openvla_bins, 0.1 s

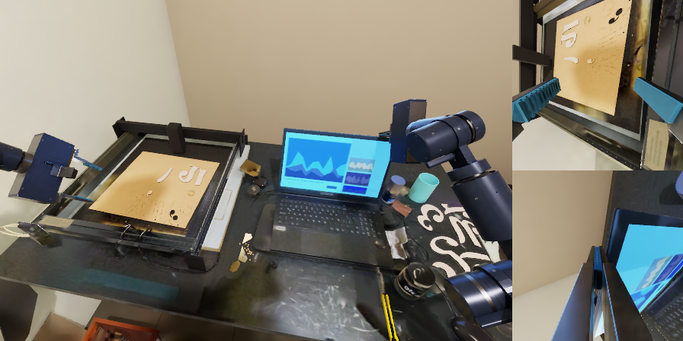R 400 -113 767, 0 -10 99, -1 99 10, 0. L -477 38 708, 41 34 85, -7 94 -34, 92. Base. Camera 687, 1 -75 -66

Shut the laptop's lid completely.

128 129 126 127 128 128 0 128 128 128 128 128 128 254 128 128 128
